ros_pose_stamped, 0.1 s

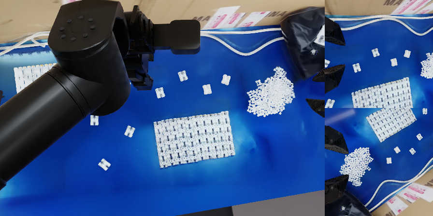R 266 -285 141, 18 29 -94, 86 -51 0, 43. L 357 34 72, -6 -37 -93, -99 16 1, 39. Camera 184 179 851, 11 -20 -97, -14 -97 19
right_pose: {position: {x: 0.2662, y: -0.2852, z: 0.1411}, orientation: {x: -0.856, y: -0.486, z: -0.154, w: 0.085}}
right_gripper: {position: 0.0435}
left_pose: {position: {x: 0.3575, y: 0.0345, z: 0.0717}, orientation: {x: 0.637, y: -0.746, z: 0.123, w: 0.148}}
left_gripper: {position: 0.0388}

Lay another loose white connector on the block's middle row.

right_pose: {position: {x: 0.2664, y: -0.2850, z: 0.1413}, orientation: {x: -0.856, y: -0.486, z: -0.154, w: 0.084}}
right_gripper: {position: 0.0450}
left_pose: {position: {x: 0.3560, y: 0.0120, z: 0.0735}, orientation: {x: 0.623, y: -0.755, z: 0.129, w: 0.157}}
left_gripper: {position: 0.0402}
